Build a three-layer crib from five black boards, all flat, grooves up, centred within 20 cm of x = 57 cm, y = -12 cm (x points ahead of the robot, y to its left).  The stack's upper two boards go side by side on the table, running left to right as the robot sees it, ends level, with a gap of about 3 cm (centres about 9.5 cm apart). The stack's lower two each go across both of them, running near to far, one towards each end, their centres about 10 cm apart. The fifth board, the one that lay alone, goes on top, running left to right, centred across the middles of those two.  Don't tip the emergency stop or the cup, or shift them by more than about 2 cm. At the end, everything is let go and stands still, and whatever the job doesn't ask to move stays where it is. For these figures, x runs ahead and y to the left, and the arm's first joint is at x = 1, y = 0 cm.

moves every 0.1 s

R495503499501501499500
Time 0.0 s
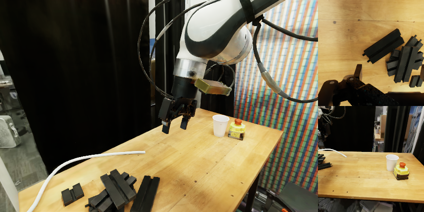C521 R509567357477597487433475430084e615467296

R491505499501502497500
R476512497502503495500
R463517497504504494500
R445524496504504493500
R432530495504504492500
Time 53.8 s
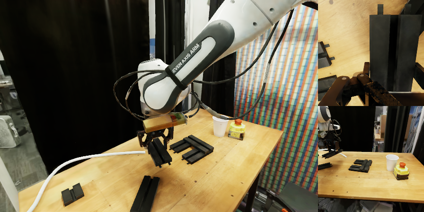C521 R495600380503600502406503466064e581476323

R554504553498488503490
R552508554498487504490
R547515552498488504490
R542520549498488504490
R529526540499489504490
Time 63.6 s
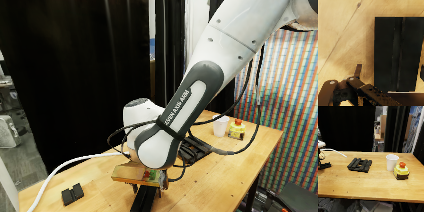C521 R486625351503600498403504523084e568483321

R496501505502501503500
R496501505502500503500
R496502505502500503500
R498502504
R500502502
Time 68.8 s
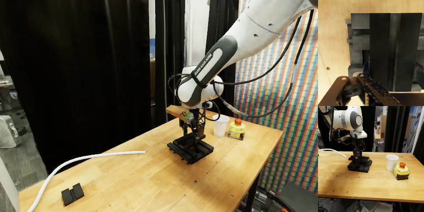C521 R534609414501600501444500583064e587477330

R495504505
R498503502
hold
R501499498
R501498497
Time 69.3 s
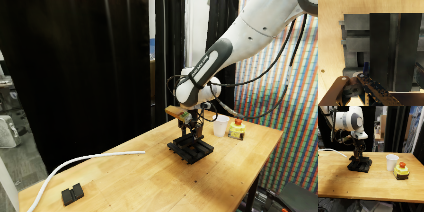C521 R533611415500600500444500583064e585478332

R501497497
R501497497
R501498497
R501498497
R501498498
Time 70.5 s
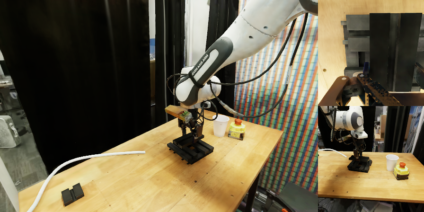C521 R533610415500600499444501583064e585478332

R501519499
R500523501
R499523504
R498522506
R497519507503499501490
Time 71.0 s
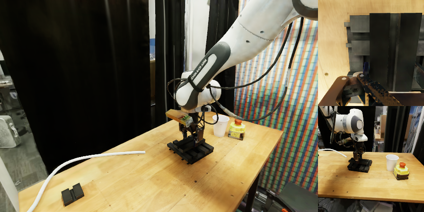C521 R534615413501600497444503583064e584479333

R497516507503499501490
R497512506503500501490
R497510506503500501490
R497508506503500501490
R497508506503500501490
R497508506503500501490
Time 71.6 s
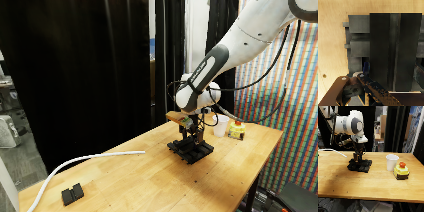C521 R534617413501600497443503582064e583480334

R497508506503500501490
R498507505
R498505503
R499503502
hold
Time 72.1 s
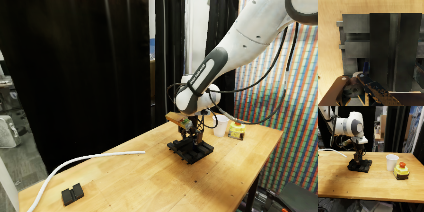C521 R534618414500600499443501582064e582481335

hold
hold
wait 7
R500501500500500500520
R500501500500500500520
R500501500500500500520
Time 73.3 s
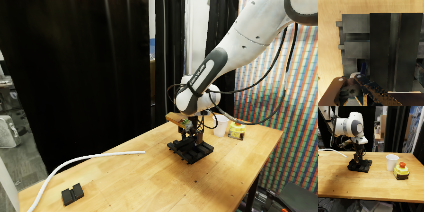C521 R534619414500600499443501582074e582481335

R500499500500500500514
R499488500500500501505
R498478501
R498460500
R499445499
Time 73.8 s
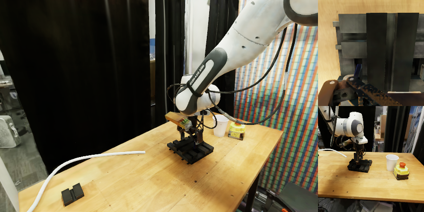C521 R533617416499600500443499582084e583481334

R502431496
R505423495
R508427494
R510434494499500496500
R510451494500500496500
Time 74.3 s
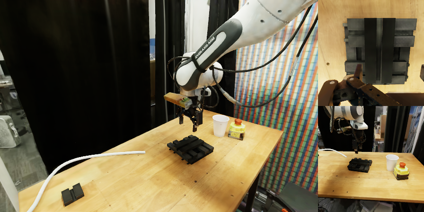C521 R531594416496600500443498582084e591474327

R510464494500500495500
R510478495500501495500
R510486496499501495500
R510490496499501495500
R510491497499501495500
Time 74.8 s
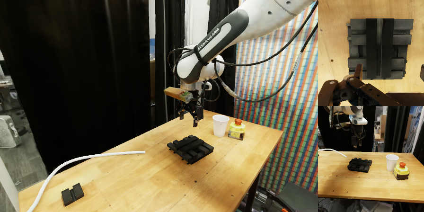C521 R531590415496600500443498582084e593473325

R509490497500501496500
R509490498500500496500
R507491498500500497500
R505492498
R503495498
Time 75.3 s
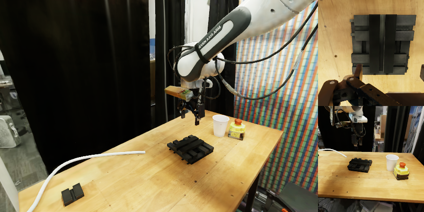C521 R533587415500600500443500582084e594472324

R501498499
hold
R500502499
R500502499
R500502500
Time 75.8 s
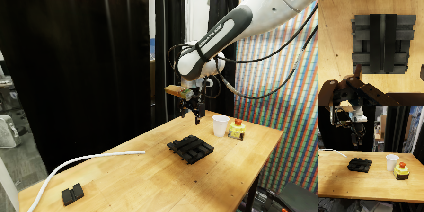C521 R533587415500600500443500582084e594472324

R500502500
R500502500
R500502500
R500502500
R500502500
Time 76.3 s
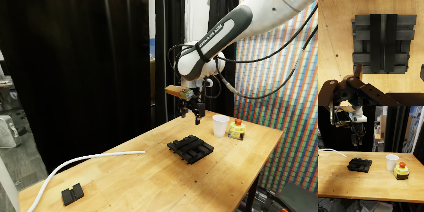C521 R533587414500600500443500582084e594472324

hold
hold
hold
hold
hold
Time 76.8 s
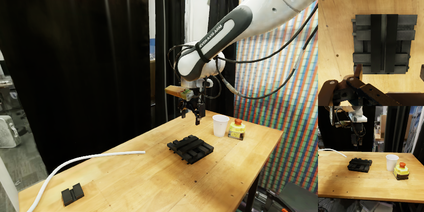C521 R534587414500600499443501582084e594472324

done
